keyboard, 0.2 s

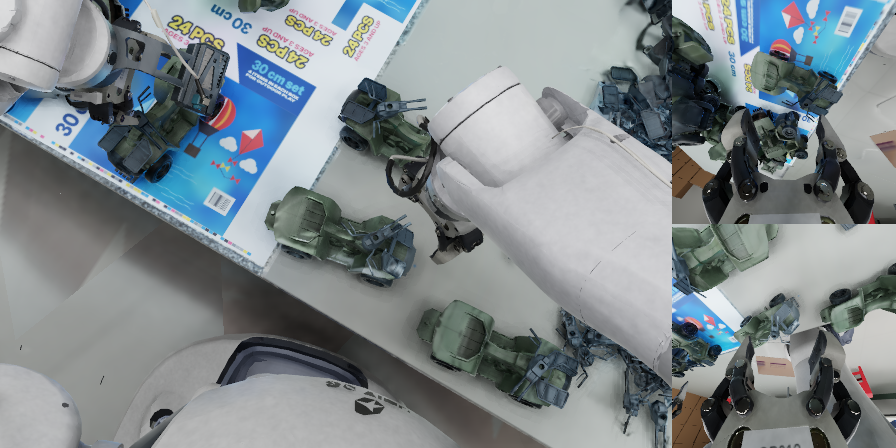R 157 692 167, -1 100 2, 60 2 -80, 79. L -172 695 319, 16 96 21, -26 25 -93, 80. Camera 857, 7 97 22, 100 -8 0

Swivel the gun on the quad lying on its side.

R> a19 f14 s6 k1 e3 x1 L> f3 s3 k1 e4 j2 x2
